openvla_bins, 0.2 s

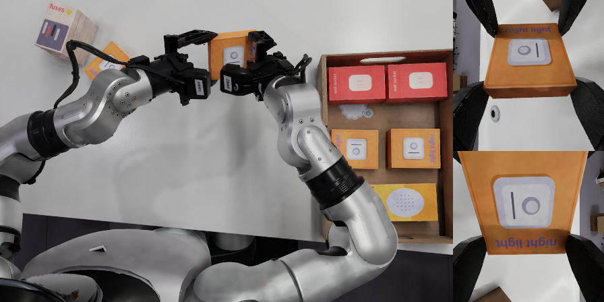R 40 -153 632, -28 -56 78, 1 -81 -58, 63. L -21 -148 626, 73 -40 56, -1 81 59, 63. Camera 740, -13 -7 -99

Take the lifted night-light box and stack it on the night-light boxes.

128 128 128 128 128 128 255 128 128 128 128 128 128 164
